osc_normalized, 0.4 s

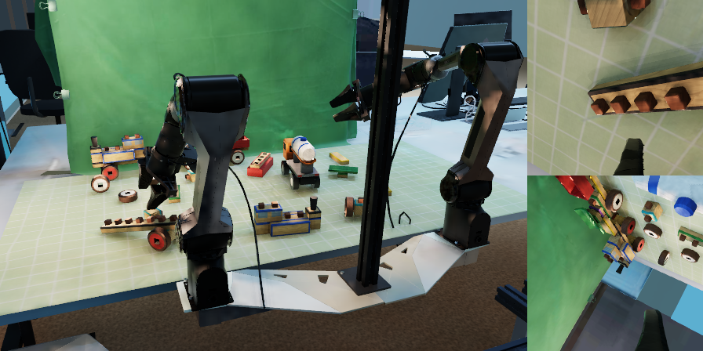R 344 -153 240, 51 73 -46, -83 25 -50, 51. L 217 376 116, 32 35 -88, -89 -21 -41, 57. Camera -689 424 499, 88 -31 -36, -33 -94 0

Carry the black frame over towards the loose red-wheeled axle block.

[0.000, 0.000, 0.000, 0.000, 0.000, 0.000, -0.03, 0.013, 0.010, 0.025, -0.154, -0.135, 0.408, -0.16]
